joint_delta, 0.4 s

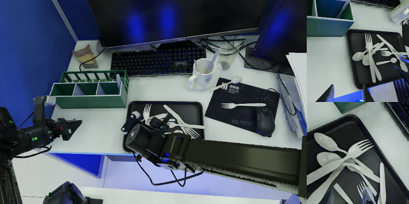R joints 70 105 70 -19 34 -2, 242 86 113, 66 29 -70, 70 -56 43, 29. L joints 39 50 50 -70 50 30, 212 299 206, 62 -47 -63, -18 -87 47, 30. Camera -2 3 723, 49 11 -87, 7 -99 -9

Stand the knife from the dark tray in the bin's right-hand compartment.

R523514489473519741499 L500500500500500500499
